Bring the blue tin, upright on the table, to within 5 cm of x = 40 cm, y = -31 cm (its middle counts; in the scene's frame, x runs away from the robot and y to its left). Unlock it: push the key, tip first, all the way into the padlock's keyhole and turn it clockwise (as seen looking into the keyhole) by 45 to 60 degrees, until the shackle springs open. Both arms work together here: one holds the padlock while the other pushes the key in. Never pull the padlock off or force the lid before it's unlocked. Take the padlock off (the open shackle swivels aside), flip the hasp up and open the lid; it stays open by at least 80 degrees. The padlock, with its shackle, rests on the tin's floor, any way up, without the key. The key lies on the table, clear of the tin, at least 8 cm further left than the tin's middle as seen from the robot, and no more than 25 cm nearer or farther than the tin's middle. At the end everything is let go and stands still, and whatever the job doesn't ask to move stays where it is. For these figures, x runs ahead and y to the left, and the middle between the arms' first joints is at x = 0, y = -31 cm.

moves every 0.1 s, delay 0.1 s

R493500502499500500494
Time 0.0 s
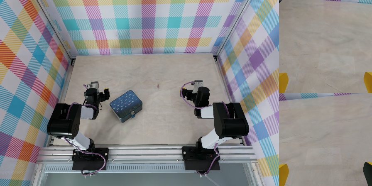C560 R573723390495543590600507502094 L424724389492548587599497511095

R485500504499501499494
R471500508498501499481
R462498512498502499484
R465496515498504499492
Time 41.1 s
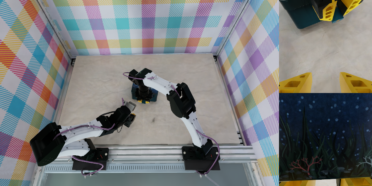C560 R498729367502600492599497485024 L482722345535570562585504447034

R497498493494497502490 L547480499511487491500
R497499494495497502490 L545484502511485491500
R498500495496498502490 L545489502511485491500
R499500496498498501490 L532486505510488491500
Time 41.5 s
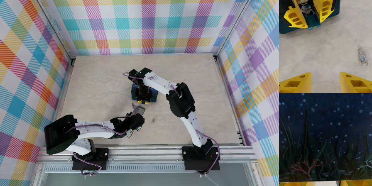C560 R497729366500599488599498487024 L495724340532568567587506452034

R499500498 L532487504509489490500
L532488503509489491500
L537492500509491492500
L534492500508492492500
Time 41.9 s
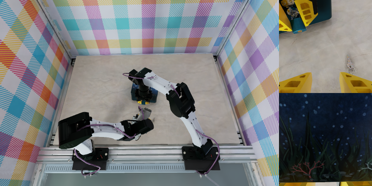C560 R497729365500599487599498488024 L504726339530565570590506456034

L524494503508492493500
L520494505508492493500
L517495504507493494500
L516495504507495494500
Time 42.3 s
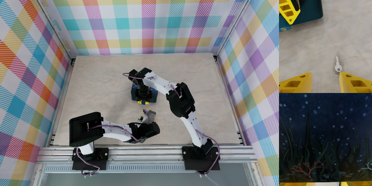C560 R497729365500599487599498488024 L507729338528564572591506460034

L516493504507495493500
L515491504507496494500
L513492504507496494500
L512493504507496495500
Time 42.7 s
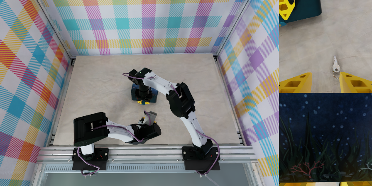C560 R497729365500599487599498488024 L508731338528563573592505461034

L512494504507496495500
L511493503506496495500
L510491503506497495500
L510489504506497495500
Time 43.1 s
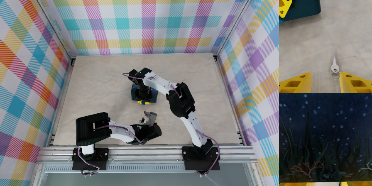C560 R497729365500599487599498488024 L509732338528562573592504462034

L509490503506497496500
L508490503506497497500
L508491503506497497500
L508491503505497497500
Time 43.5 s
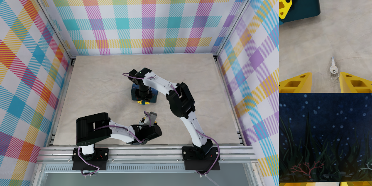C560 R497729365500599487599498488024 L510732338528561574593504462034

L506492504504498497500
L503495503503498498500
L500498501
hold
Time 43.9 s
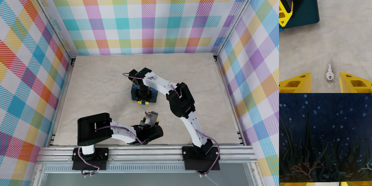C560 R497729365500599487599498488024 L511730339528557577593503465034

hold
hold
hold
L502506501
L504511503
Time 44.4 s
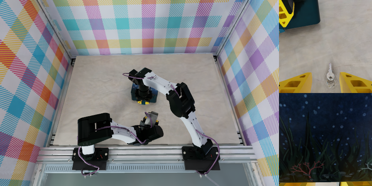C560 R497729365500599487599498488024 L511730339528557578594503465034

L506516504
L506517506
L506514506
L506510506
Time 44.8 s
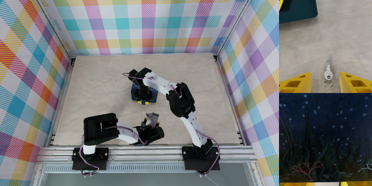C560 R497729365500599487599498488024 L513735339527557578593504465034

L505505505
L504504505
L503506505
L502509505499500501500
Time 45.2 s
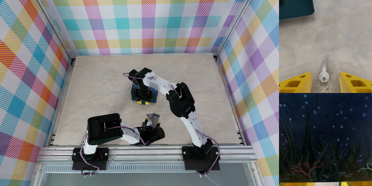C560 R497729365500599487599498488024 L514737340528556578594502465034

L501510505
L500508505
L499507504
L499505504
